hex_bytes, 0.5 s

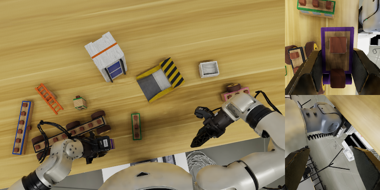R 167 756 7, -60 57 -55, 42 82 38, 63. L -121 782 -9, 45 89 6, 21 -4 -98, 31. Camera 894, 0 98 20, 100 0 0

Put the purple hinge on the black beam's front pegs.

80080080080080080033A5857AF6DC88F7D3748FFF
